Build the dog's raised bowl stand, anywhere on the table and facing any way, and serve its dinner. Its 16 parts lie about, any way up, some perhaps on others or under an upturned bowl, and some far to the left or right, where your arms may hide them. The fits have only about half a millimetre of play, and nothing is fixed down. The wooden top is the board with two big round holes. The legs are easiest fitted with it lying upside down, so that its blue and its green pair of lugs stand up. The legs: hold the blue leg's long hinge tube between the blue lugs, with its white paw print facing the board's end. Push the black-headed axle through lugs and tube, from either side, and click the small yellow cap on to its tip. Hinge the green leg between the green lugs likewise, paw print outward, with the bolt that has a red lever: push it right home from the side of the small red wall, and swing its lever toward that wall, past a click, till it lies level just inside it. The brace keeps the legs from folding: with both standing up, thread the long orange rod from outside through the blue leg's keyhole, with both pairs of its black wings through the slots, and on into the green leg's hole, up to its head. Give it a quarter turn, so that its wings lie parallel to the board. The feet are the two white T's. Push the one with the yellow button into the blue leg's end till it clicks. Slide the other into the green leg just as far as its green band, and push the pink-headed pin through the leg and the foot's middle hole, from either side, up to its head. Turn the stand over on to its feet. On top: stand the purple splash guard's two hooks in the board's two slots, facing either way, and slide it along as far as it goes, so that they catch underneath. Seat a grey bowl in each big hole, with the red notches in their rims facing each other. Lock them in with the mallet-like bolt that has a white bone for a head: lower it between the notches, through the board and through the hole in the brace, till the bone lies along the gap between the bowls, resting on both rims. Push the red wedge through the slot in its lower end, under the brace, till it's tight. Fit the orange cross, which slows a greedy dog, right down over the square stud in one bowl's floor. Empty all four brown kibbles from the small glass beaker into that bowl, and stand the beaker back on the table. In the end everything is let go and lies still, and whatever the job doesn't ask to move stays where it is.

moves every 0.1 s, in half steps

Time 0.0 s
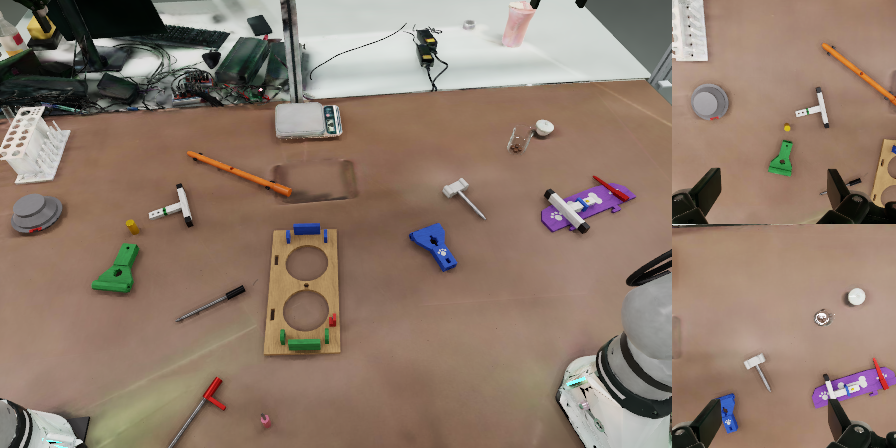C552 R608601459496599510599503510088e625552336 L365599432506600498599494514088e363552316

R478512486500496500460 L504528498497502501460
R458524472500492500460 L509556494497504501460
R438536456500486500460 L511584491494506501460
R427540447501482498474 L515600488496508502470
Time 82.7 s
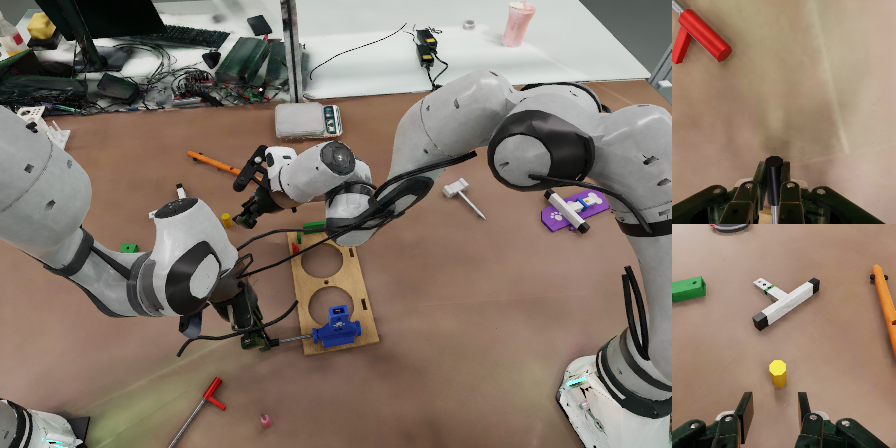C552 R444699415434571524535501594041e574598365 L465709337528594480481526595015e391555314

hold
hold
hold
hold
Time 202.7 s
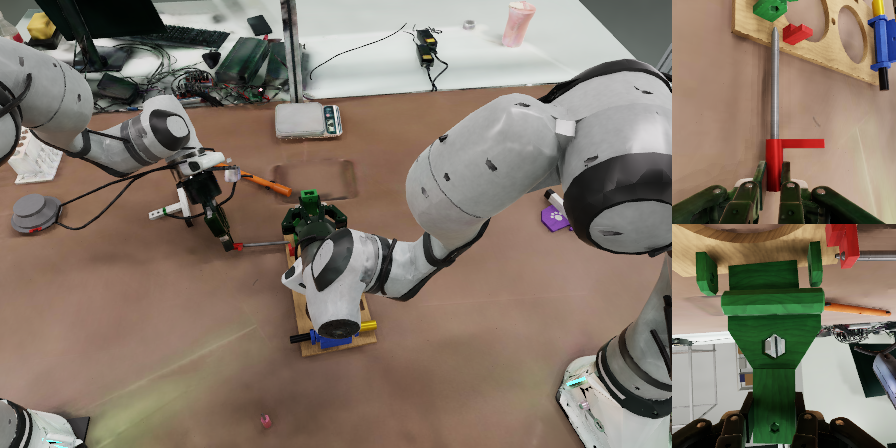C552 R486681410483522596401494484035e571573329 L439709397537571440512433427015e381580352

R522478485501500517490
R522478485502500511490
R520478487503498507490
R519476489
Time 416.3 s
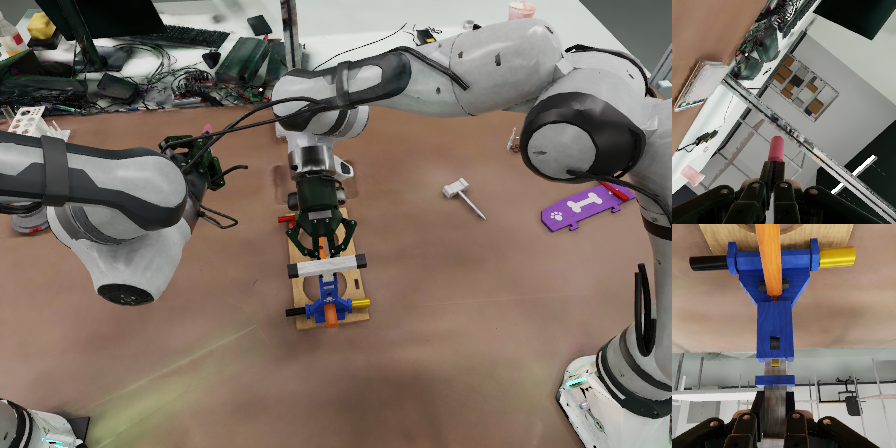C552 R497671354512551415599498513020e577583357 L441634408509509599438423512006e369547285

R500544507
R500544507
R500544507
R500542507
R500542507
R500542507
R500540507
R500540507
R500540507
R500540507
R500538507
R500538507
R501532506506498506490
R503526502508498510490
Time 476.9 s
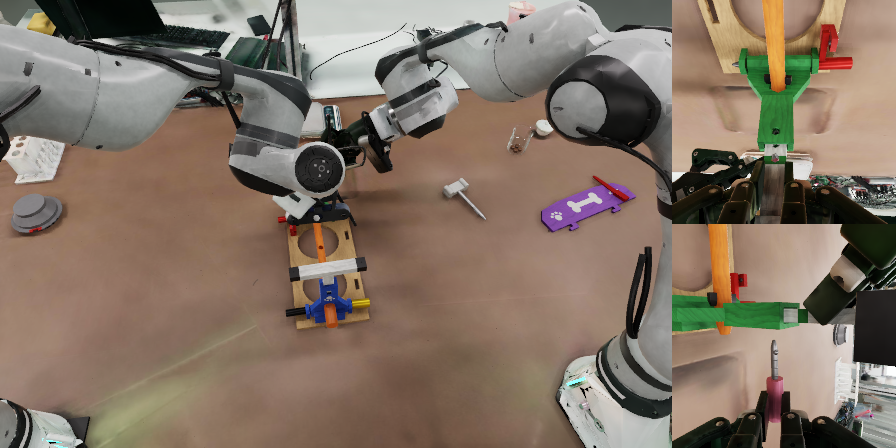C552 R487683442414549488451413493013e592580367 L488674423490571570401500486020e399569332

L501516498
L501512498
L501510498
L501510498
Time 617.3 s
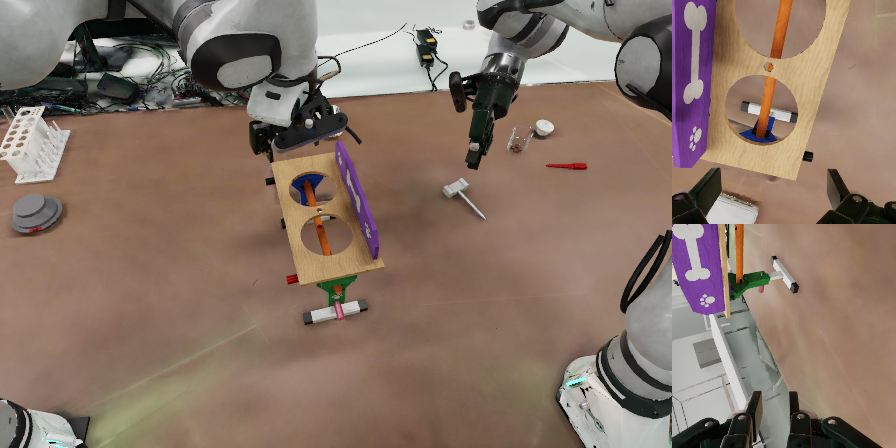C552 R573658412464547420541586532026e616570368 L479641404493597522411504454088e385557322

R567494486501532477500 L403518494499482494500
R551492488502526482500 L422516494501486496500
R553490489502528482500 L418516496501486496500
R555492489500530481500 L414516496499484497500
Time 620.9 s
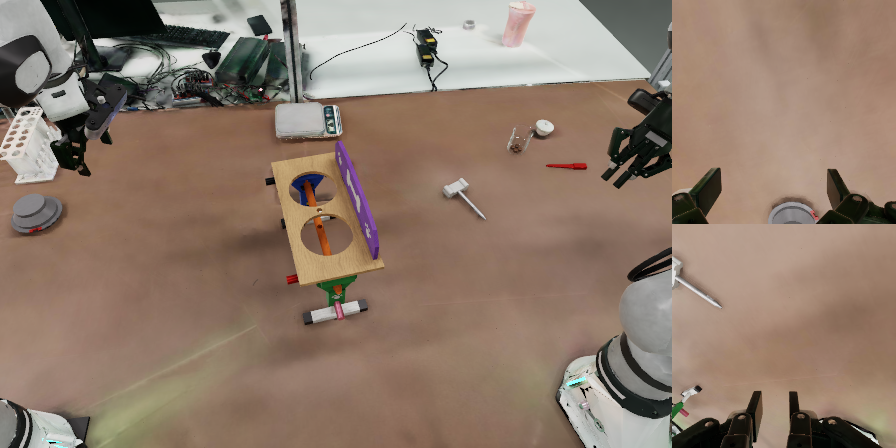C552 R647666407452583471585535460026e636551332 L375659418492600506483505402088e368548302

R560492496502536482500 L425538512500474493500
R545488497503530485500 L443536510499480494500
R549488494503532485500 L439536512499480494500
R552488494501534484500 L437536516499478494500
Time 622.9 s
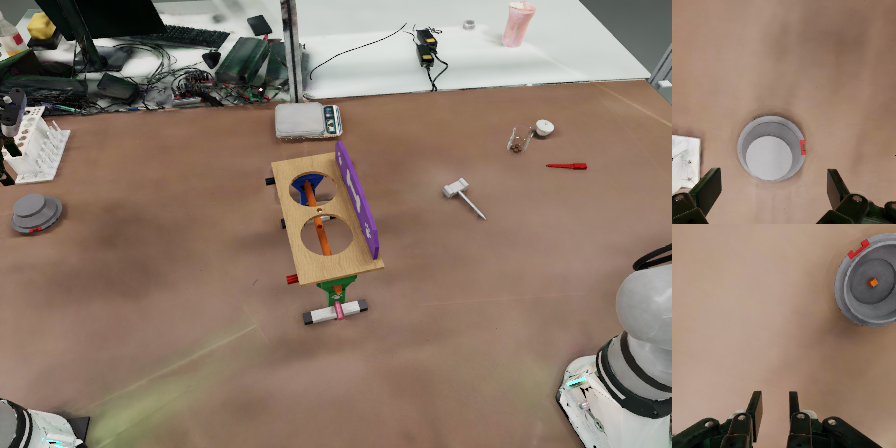C552 R691671404479598495557508418026e640550325 L320673425498600500526501403088e352554320

R583502495500538481500 L426554528499484494500
R565502495500532486500 L440548525501486496500
R573506495500532486500 L464556522501490496500
R583512497499534483500 L487562520499494497500
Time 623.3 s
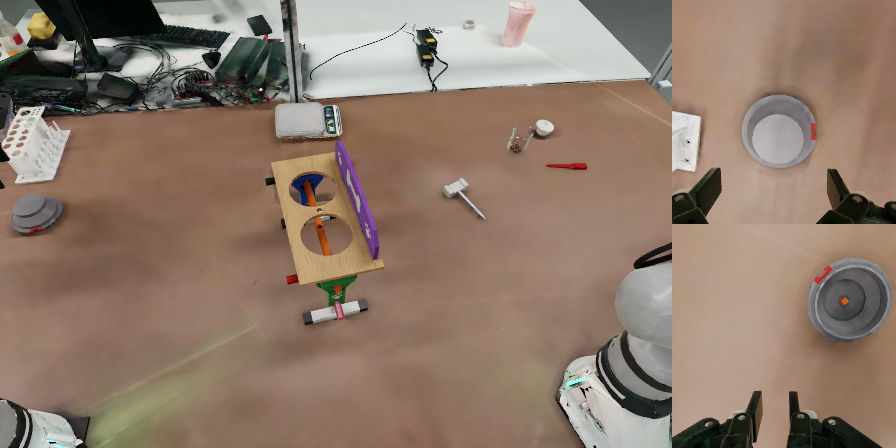C552 R700672403485599498547505412026e641550325 L311679426499600499532500405088e348558325

R600516497499536480500 L502568516
R582514496498530484500 L504556515
R585518499497530486500 L504540512
R585518501497530486500 L502526511
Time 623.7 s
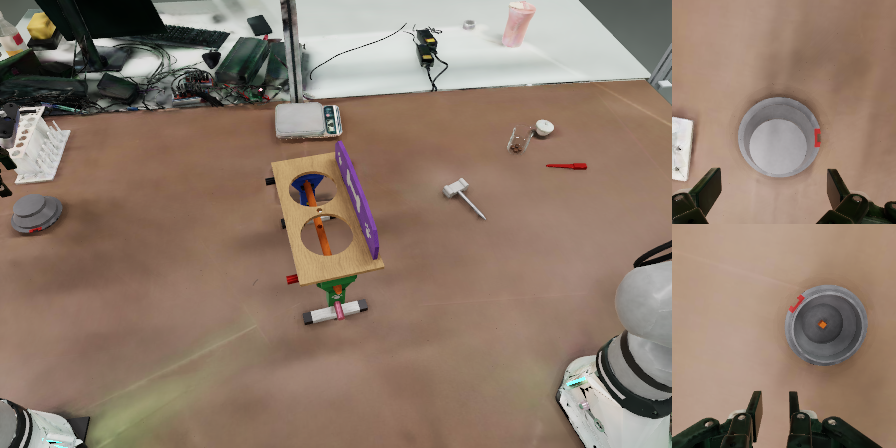C552 R710675402492600500538503407026e642551328 L311685427500600499532499405088e346560328

R589518504498530484500 L502516511
R584518503499528487500 L502512511
R569512505499524490500 L501512510
R551516507500520493500 L502514508
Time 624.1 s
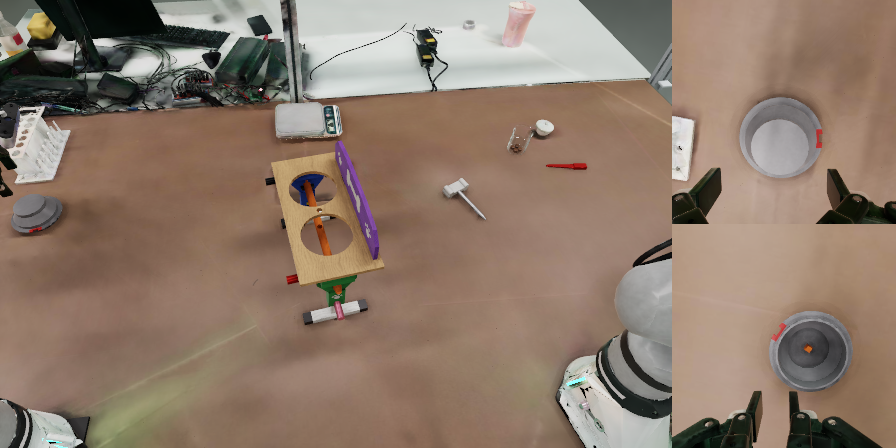C552 R719678401498600500531500405026e644552332 L311685427500600499533499405088e346560328

R536516512501518496500 L503512507
R526518512501516498500 L504510505
R522518514501516498500 L502504504
R519516515503516499500
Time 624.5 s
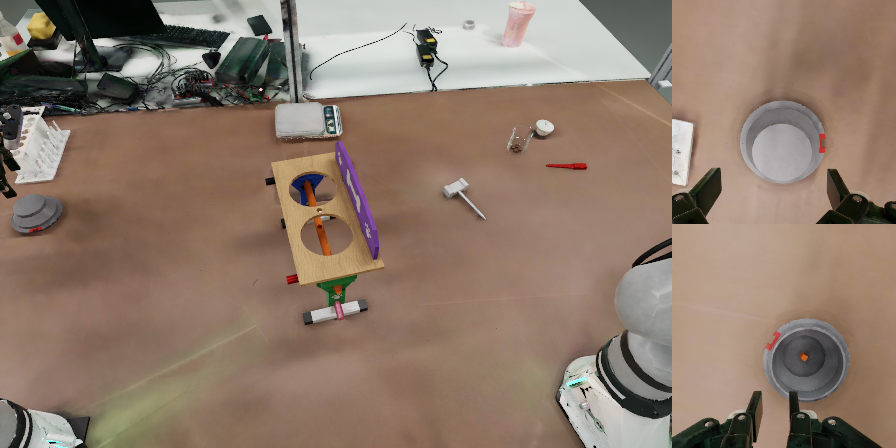C552 R721682400500600498530498405026e644553335 L312687428500600499533499406088e345561330

R519516515503516499500 L498496499
R516516515504516501500 L499496497
R515514517504516501500 L499496497
R513508516504516501500 L501498496
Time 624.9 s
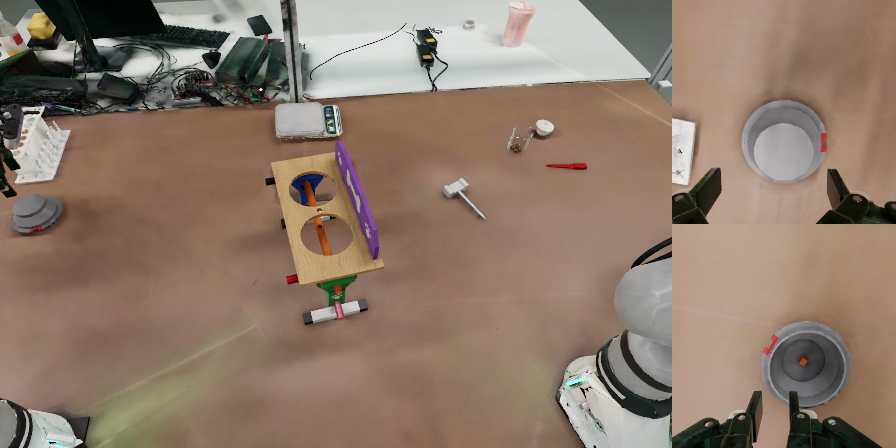C552 R722684400501600497529497404026e645554337 L311687429500600499533500406088e345561330

R513504516506514502500 L501498496
R512498518506514502500 L501498496
R512496518506514502500 L501498496
R511496517506514502500 L501498496
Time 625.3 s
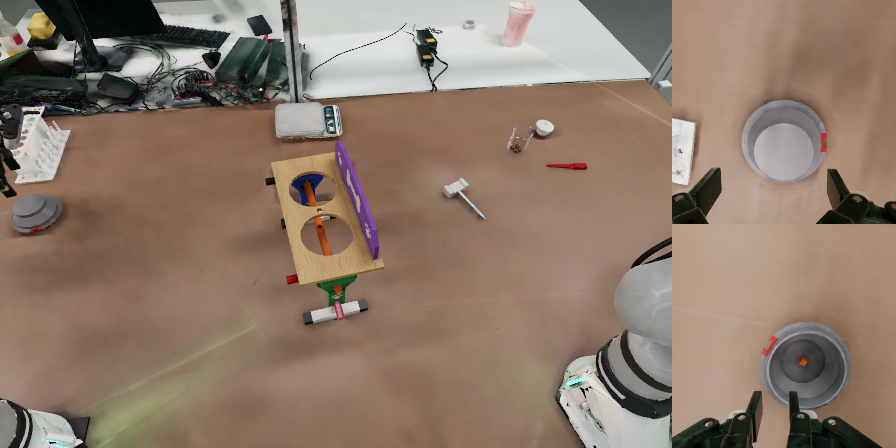C552 R722685400500600498529498404026e645554338 L311687429500600499533500406088e345561330

R511496517506514502500 L501498496
R512496515504512501500 L501498496
R511498509503508499500 L501498496
R507500507 L501498496
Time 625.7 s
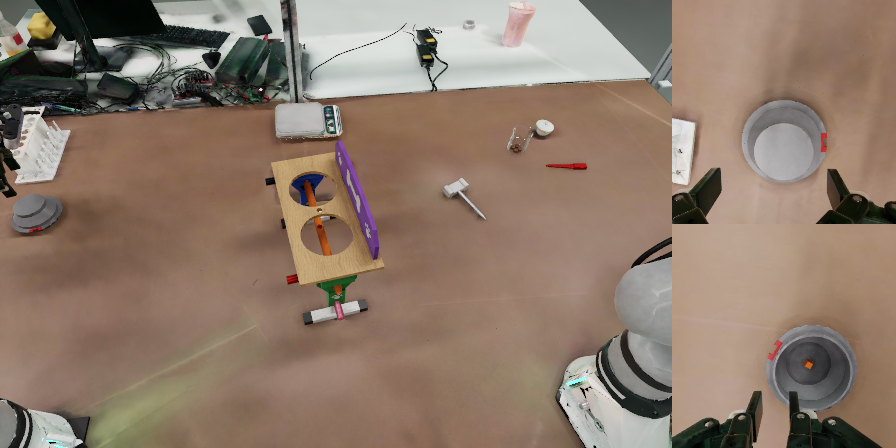C552 R723684402500600500524500403026e645554339 L311687429500600499533500406088e345561330

R502502504 L501498496
L501498496
L501498496
L501498496
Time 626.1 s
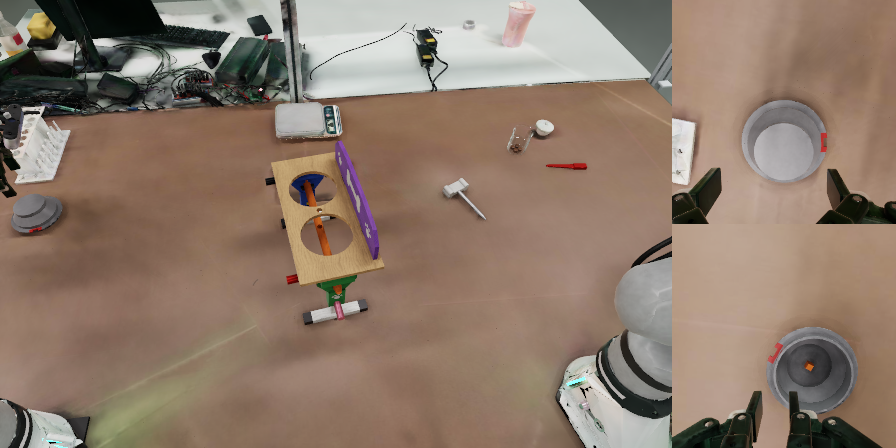C552 R723685402500600500523500403026e645555339 L311687429500600499533500406088e345561330

L501498496
L501498496
L501498496
L501500496
L501500496
L501500496
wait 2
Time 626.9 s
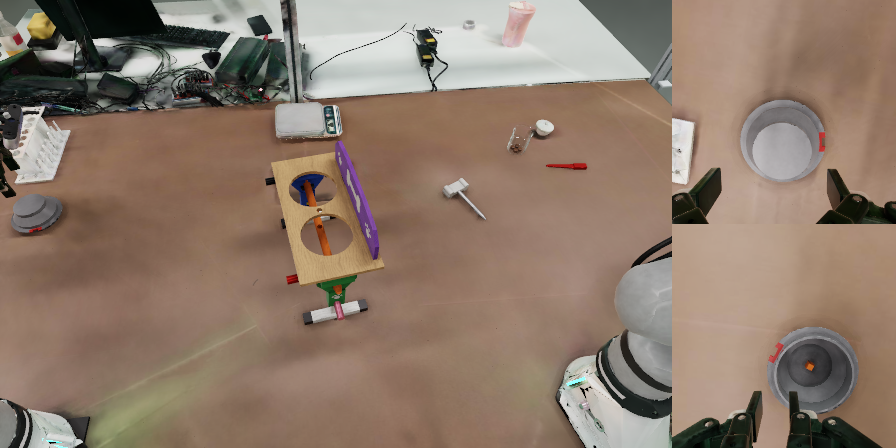C552 R723685402500600500523500403026e645555340 L311687428500600499533499406088e345561329

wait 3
R497522501 L499526497
R497546501 L497550493
R497566501 L497568493
R499578497497500501500 L494576498
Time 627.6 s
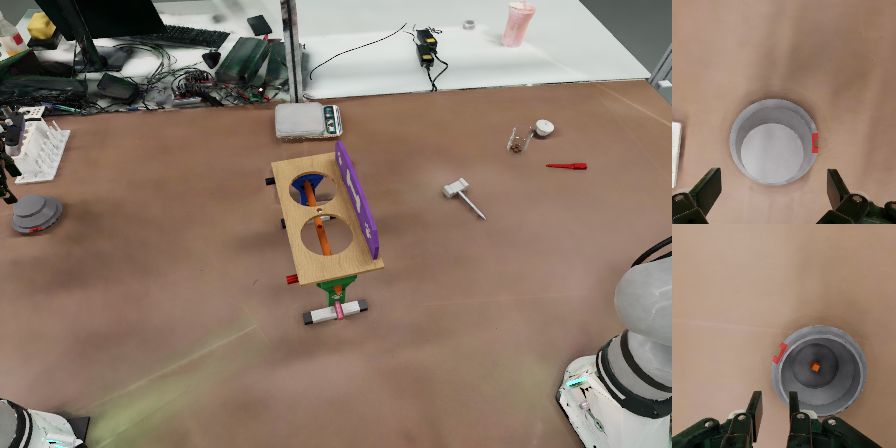C552 R722689403500600501521501402026e646556342 L312691425500600498533498406088e345561330

R501574496 L491574506
R503564495 L491566511
R505550496 L490556515
R505538496 L489546517
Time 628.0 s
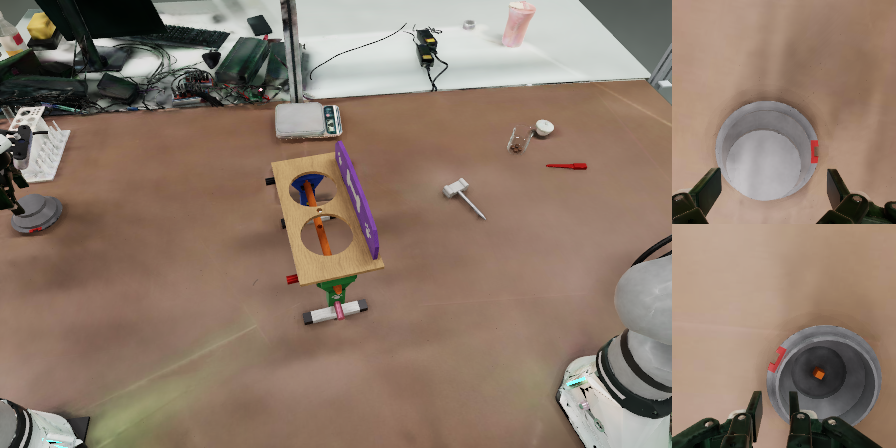C552 R722697403500600500520500402026e647558347 L312698424501600498533498406088e343563332

R507528497 L489538517
R507524497 L489534517
R507524497 L489532517
R507522497 L489530517
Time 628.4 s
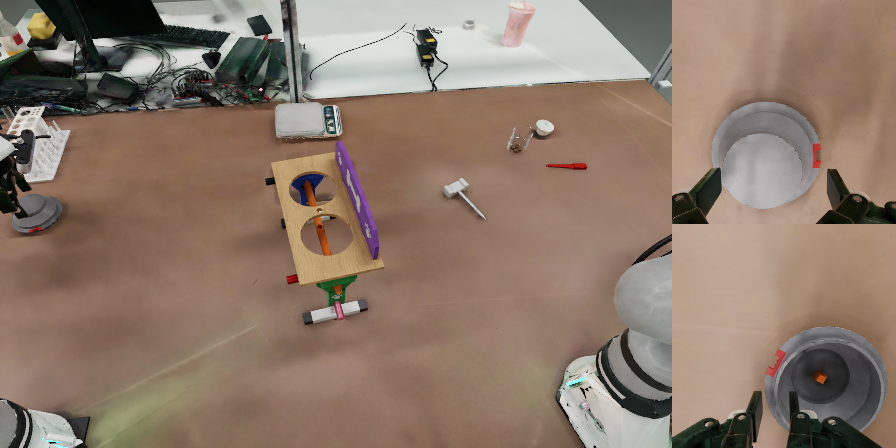C552 R722700403500600500520500402026e648560350 L312701424501600498533498406088e342565334

R507522497 L491530518
R507520497 L491528518
R506518499 L491528518
R506516499 L491526518
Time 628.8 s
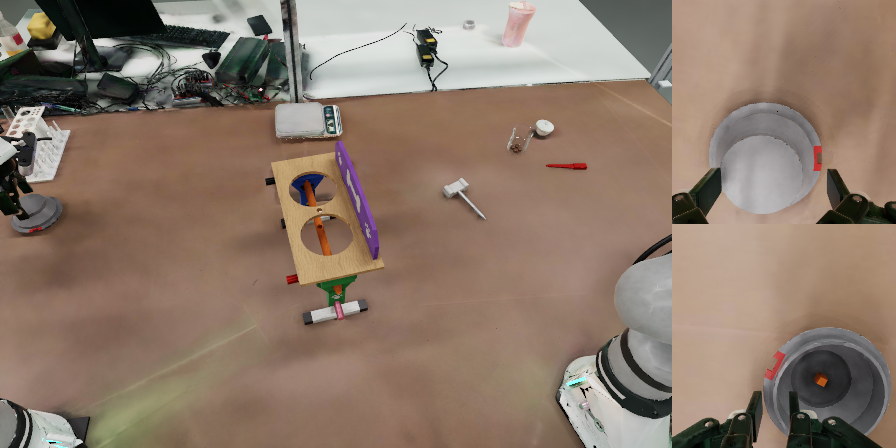C552 R722702403500600500520500402026e649560351 L312703424501600498533498406088e342565334

R506514499 L489524517
R506512499 L489520517
R507510497 L489518517
R507508497 L491518518
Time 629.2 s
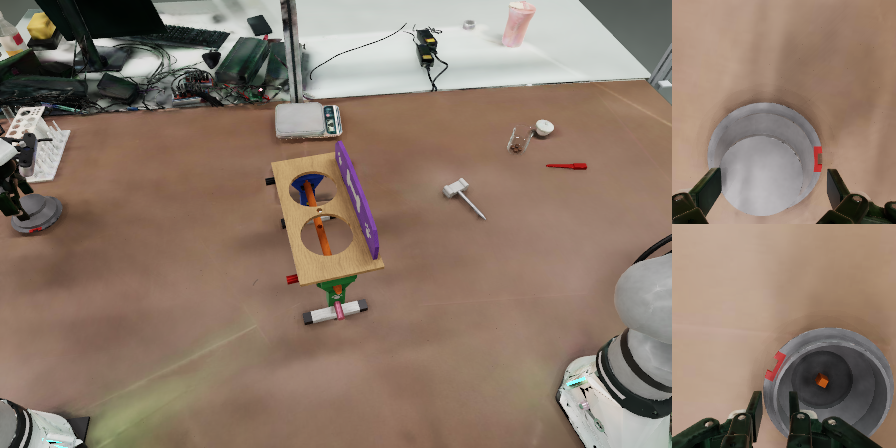C552 R722703403500600500521500402026e649561351 L312704424501600498533498406088e342566335

R507508497 L491518518
R506506499 L493516514
R503502502 L494512513
L497506512
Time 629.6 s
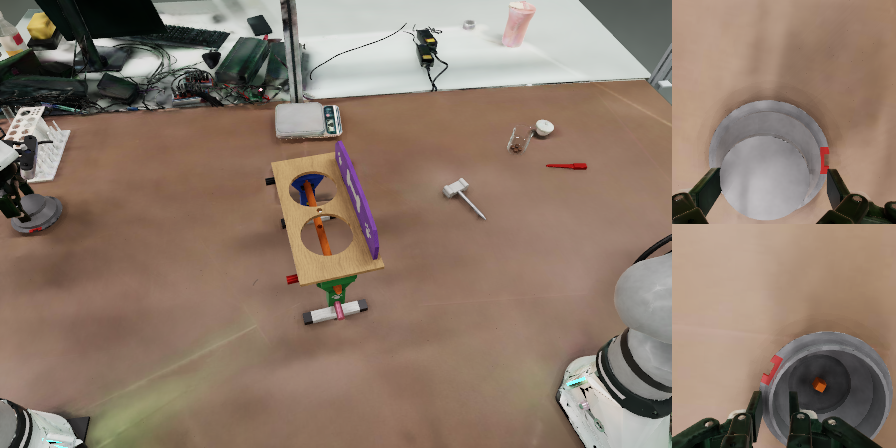C552 R723704402500600500522500403026e649561352 L311706425500600499533499406088e341567336

R501498503 L498500511
L500496507
L501496503
hold
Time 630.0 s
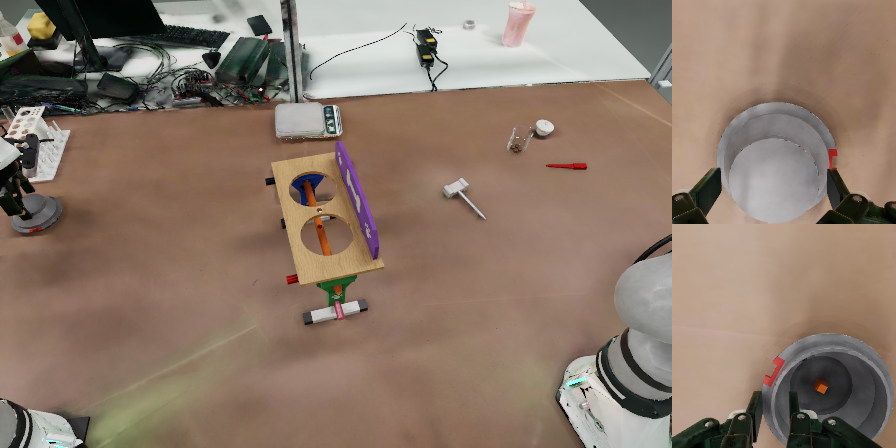C552 R723703403500600500523500403026e649561352 L311706427500600500533500406088e341567337

L501498496
L500500493
L502500494
L502500494
L502500494
L503500495
L502500497
hold
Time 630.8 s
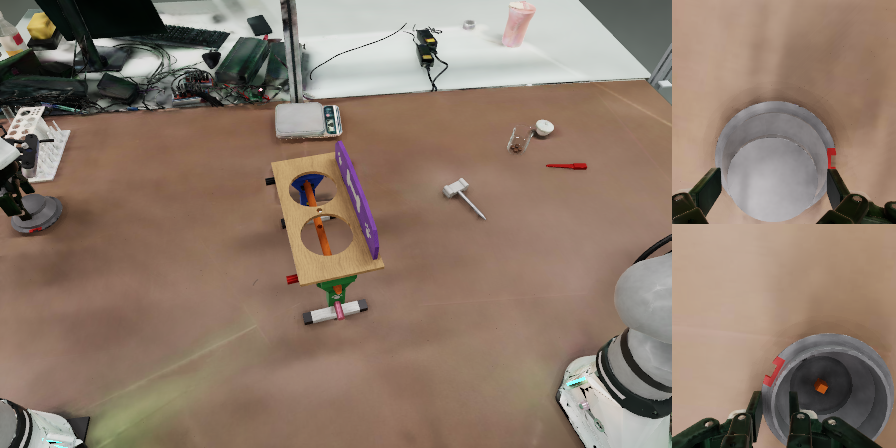C552 R723703403500600500523500403026e649561352 L311706427500600499533499406088e341567337

hold
hold
R498500499500500500474 L501498498500502500460
R498500499500500500474 L501498498500502500460
R498500499500500500475 L501498498500502500460
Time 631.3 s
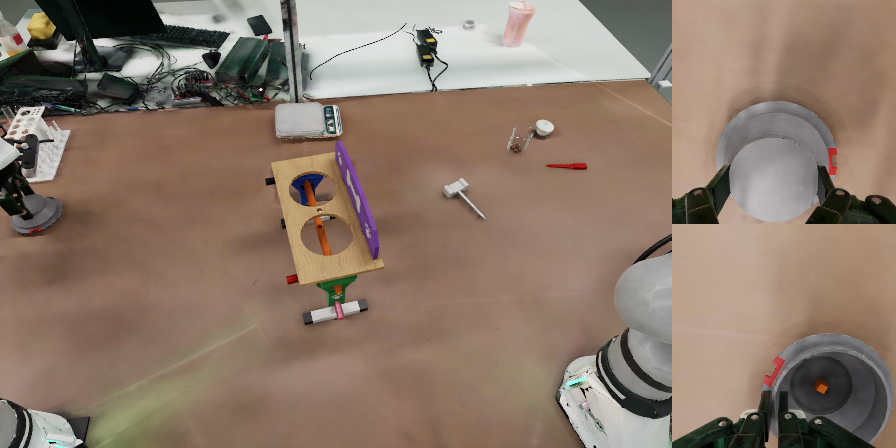C552 R723703403500600500523500403007e649561352 L311706426500600499533499406072e341567337

R498500499500500500490 L501496498500500500460
L501494498503500499460
L501494498503500499460
L501494498
L501494498
L501494498
L501494498
L501494498
L501494498
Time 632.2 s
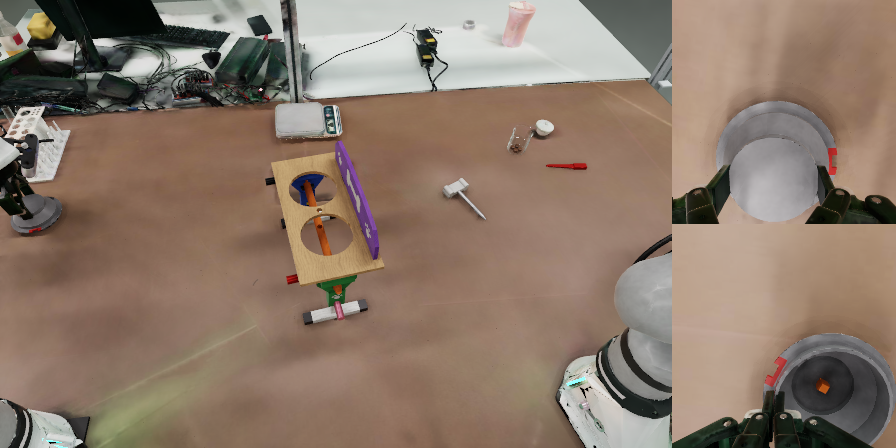C552 R723703403500600500523500403004e649561352 L311706426500600499533499406072e341567337

L501494498
L502496497
L504498498
hold
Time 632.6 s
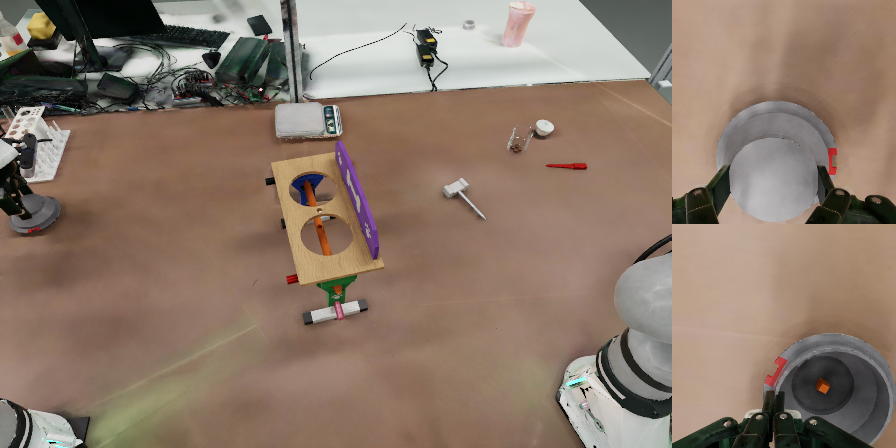C552 R723703403500600500523500403004e649561352 L310705426499600500533500406072e341567336

L503500502
L503502502
hold
hold
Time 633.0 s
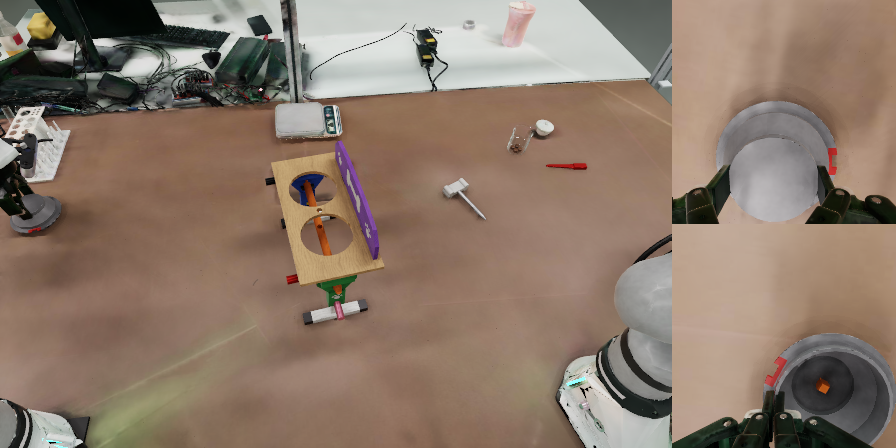C552 R723703403500600500523500403004e649561352 L311705426500600500533500406072e341566336

hold
hold
hold
R498472499 L499474502
R498444499 L499446502
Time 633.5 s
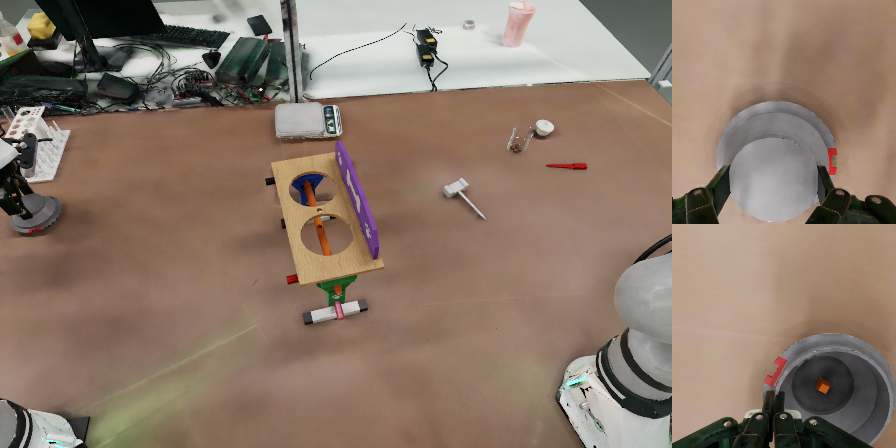C552 R723703403500600500523500403004e649561351 L311704426500600501533501406072e342566335

R491398499 L500406500498508503490
R485358497500498500497 L502372497496512507490
R472332496500496500497 L519366489492524512490
R461322493 L534374484491534518490
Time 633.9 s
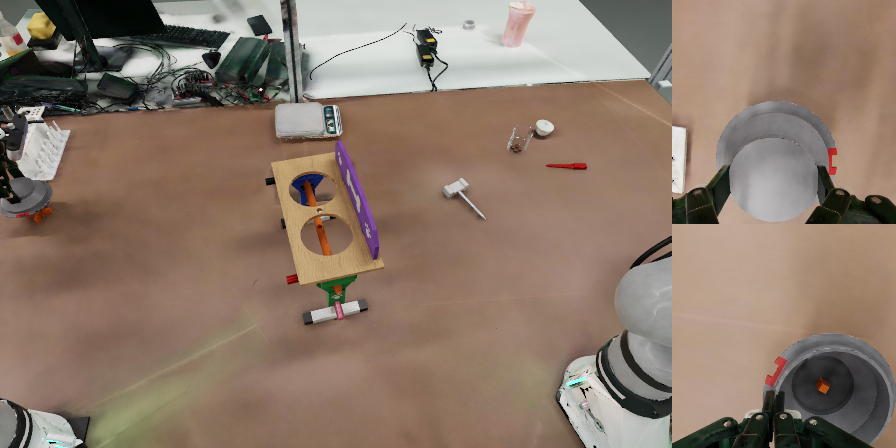C552 R721688403499600500525500403004e645556341 L312688427498600501526502403072e346560329

R459338490501498498497 L542406480490538519490
R461360486499498497497 L547438476488536521490
R465382484 L544458474490534519490
R479420484 L527476477492524516490
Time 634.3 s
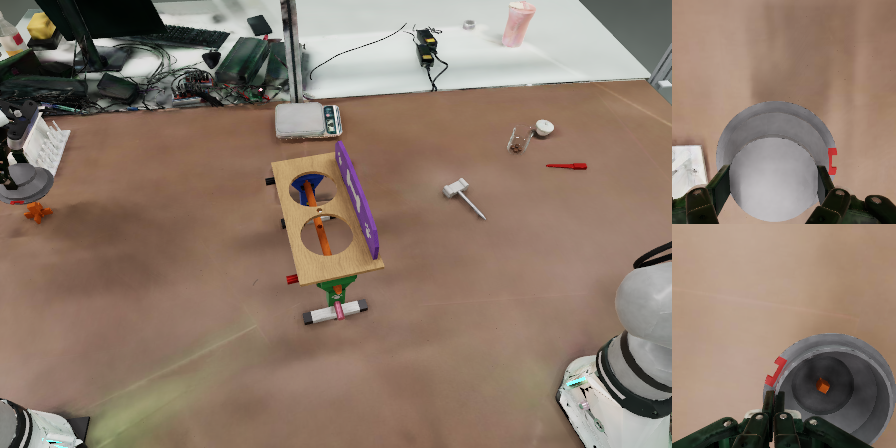C552 R714668403497600502527502404004e641550325 L320678426490600500509500400072e352556322

R481424485497500493497 L522478478492524516490
R480420487497498493497 L522476478492526519490
R476406486496498492497 L527470477491528521490
R483418489497500493497 L522472481493522517490
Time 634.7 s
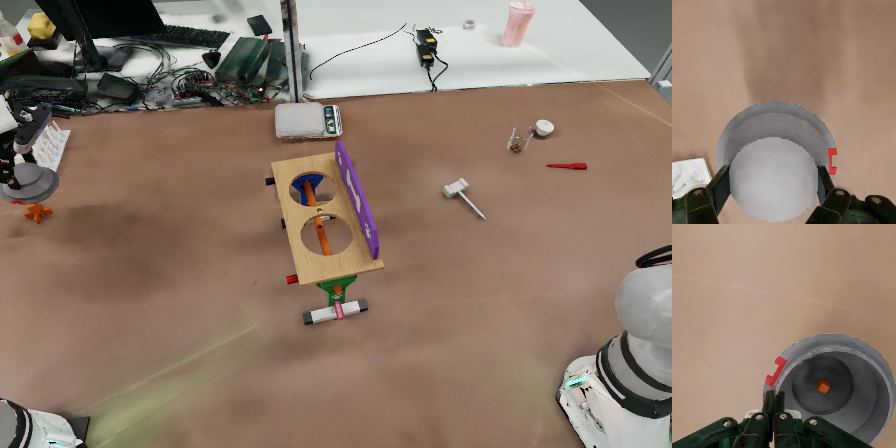C552 R709659403496600502529503404004e640549317 L325676424485599499496499400072e354554320

R481410490497500493497 L525470480493522517490
R479404488496500492497 L523470479492524519490
R474396488494500491497 L526470479491528521490
R485414490495500489497 L518474483493522517490
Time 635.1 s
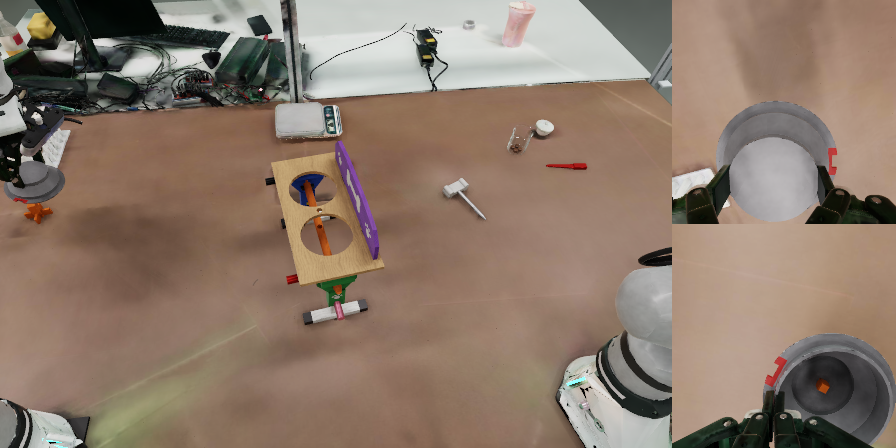C552 R703649402495600502532503405004e638549309 L331673422479598499484496401072e357552317

R478416490495500489497 L520474484493522517490
R470418487495500489497 L520472484494524520490
R458414487495500489497 L524472482493528522490
R472426488495502489497 L517474485495522518490
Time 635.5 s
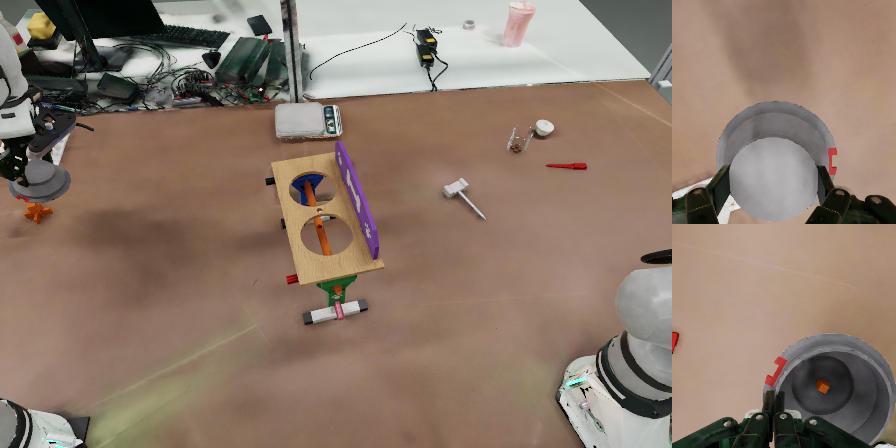C552 R696640402494600501534503406004e636549303 L336672421473596501473493404072e360551314

R466428487496502488497 L520474484495522518490
R459430482496502488497 L517472485495524518490
R447430482496502488497 L523470484494528520490
R461442484496502488497 L516474487495522518490
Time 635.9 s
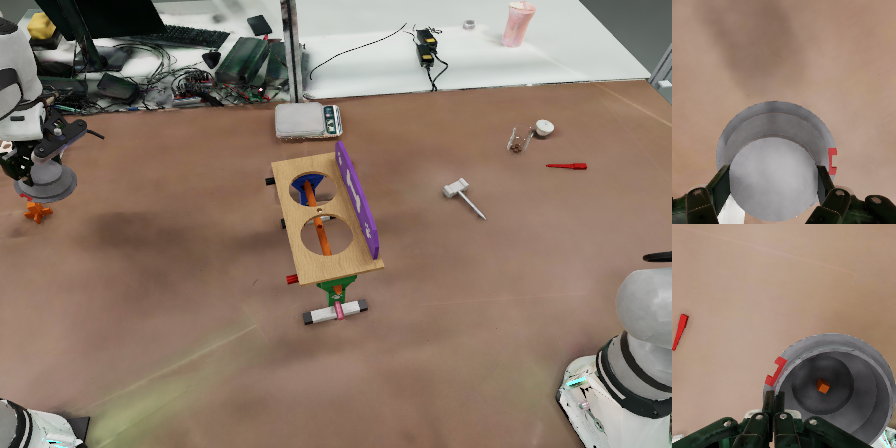C552 R687633401494600501536503407004e634550297 L341670420468595502462490408072e362550312

R456446483498502489497 L518472488495522518490
R451452480498502489497 L518472488496524521490
R438452478498502489497 L520470487496528521490
R451460480498502489497 L514472490497522519490
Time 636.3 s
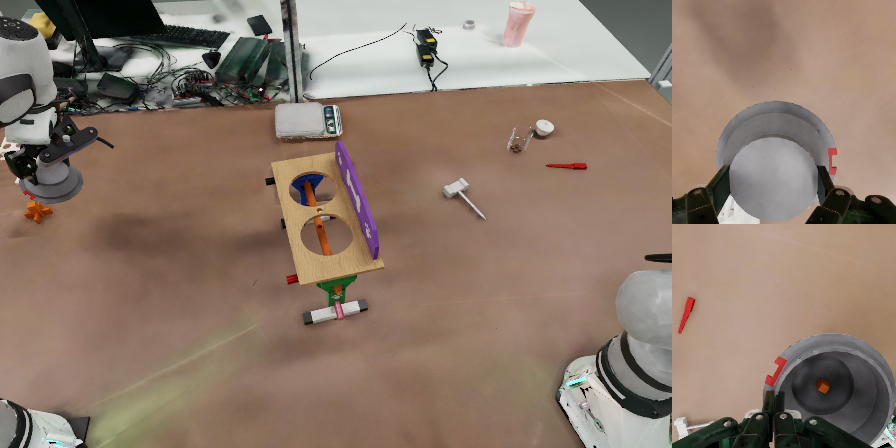C552 R677627401495600500539502408004e632551292 L346668418463593505452485414072e364550309

R446462481499502490497 L517472489497522519490
R438462481499502490497 L517470489497524519490
R427462480499502490497 L521470490496528521490
R443466484500504493497 L515472491498522518490
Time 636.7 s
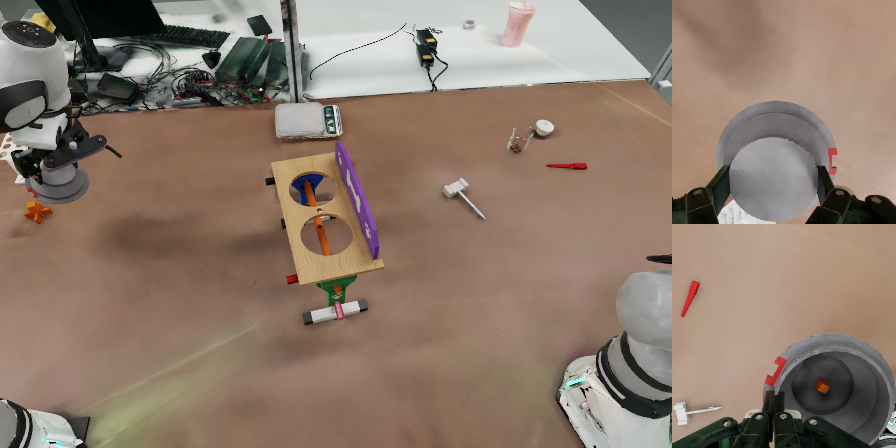C552 R667624399496600499542501409004e631553287 L350667417459591508442481420072e366549307

R438468485502504494497 L515470491497522519490
R432470484501504496497 L517468492498526521490
R417470484502502497497 L520468492497528522490
R434474487 L514470493500522519490
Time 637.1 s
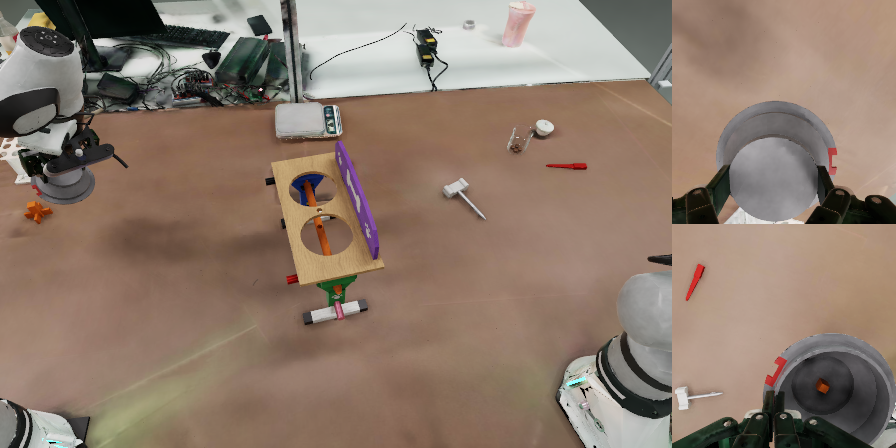C552 R656621398497600499544501410004e630554283 L355666416455589512434476429072e368548304

R431474488502504497497 L517470492500522519490
R428474486502504497497 L518468495498524521490
R416474485502504497497 L523466494497528522490
R434476487501504496497 L517468497500522519490
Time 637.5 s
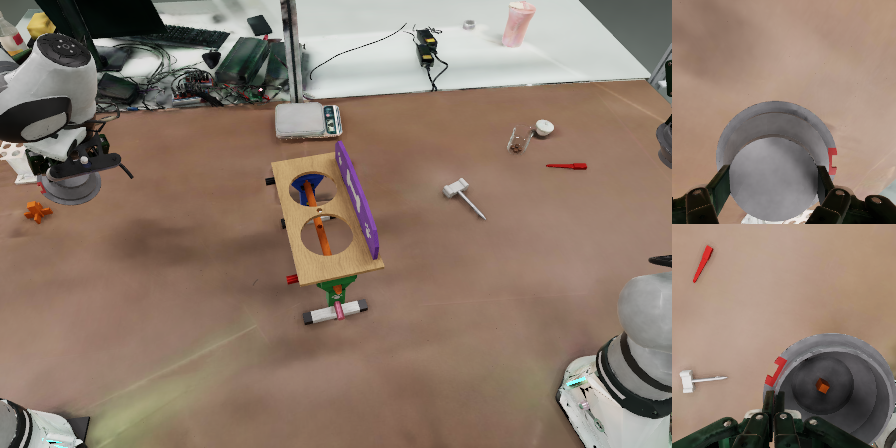C552 R644620397497600499546501411004e629555280 L360665414452586515428471437072e369548302

R432478486501504496497 L517468497500524519490
R428480486502504497497 L517466497500526519490
R416480485502502497497 L522466495500528522490
R434480487 L518468498502522518490
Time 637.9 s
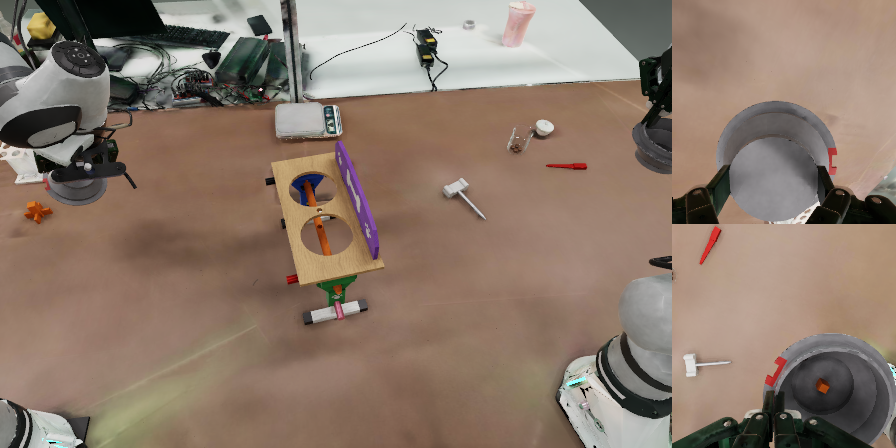C552 R635619396497600499548501412004e629556278 L364663413450584519423466446072e370548300

R432482486 L521466497502522518490
R428482486502504497497 L523466498501526520490
R416482485501502498497 L526464498500528522490
R436484489 L519466500501522517490
